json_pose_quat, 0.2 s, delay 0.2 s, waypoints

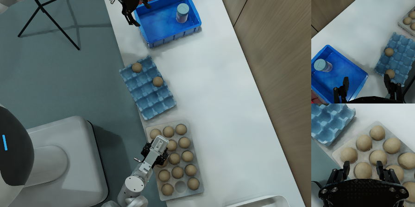R 509 -96 90, 49 47 -73, 70 -72 1, 50. L 580 349 263, 48 -47 -74, -71 -71 -2, 71. Camera 470 -191 1230, 7 22 -97, 96 -29 0
{"right": {"position": [0.509, -0.096, 0.090], "rotation": [0.134, -0.862, -0.351, -0.339], "gripper": 0.050}, "left": {"position": [0.580, 0.349, 0.263], "rotation": [0.132, 0.861, -0.360, 0.336], "gripper": 0.071}}

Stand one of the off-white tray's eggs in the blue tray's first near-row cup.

{"right": {"position": [0.508, -0.092, 0.078], "rotation": [0.133, -0.867, -0.361, -0.317]}, "left": {"position": [0.583, 0.363, 0.263], "rotation": [0.130, 0.868, -0.361, 0.316]}}
